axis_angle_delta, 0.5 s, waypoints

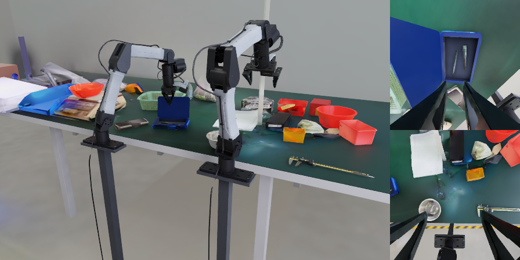R 273 -352 299, 45 3 -89, 2 -100 -2, 98. L 356 159 140, 7 1 -100, -92 -39 -7, 31. Camera -938 -675 559, 83 44 -36, 46 -89 -1

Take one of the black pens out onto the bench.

right position: 0.0 0.0 0.0
left position: -2.7 -1.7 -5.5; rotation: -0.03 0.99 0.15 4.2; gripper: 3.0
